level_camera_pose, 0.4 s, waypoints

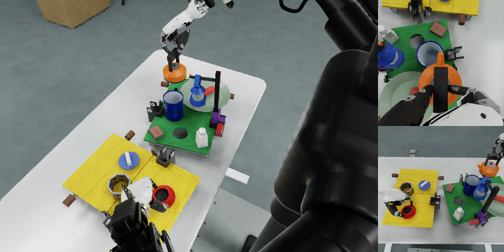R -53 477 699, -17 91 -39, -91 0 41, 18, tips -17 122 198, -18 160 214, -29 117 165, -49 121 160, -70 124 156. L -81 656 294, 49 82 29, -52 0 85, 51, tips 19 95 206, 20 175 208, 30 114 157, 51 119 153, 72 124 149. Camera 697, 0 77 64, 100 0 0
R487619425483591461409500541018t500500500i500500500m500500500r500500500l500500500 L480664324549582529448500585051t500500500i500500500m500500500r500500500l500500500

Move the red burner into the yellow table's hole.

R487619425483591461409500541000 L480666324545587522456500590002
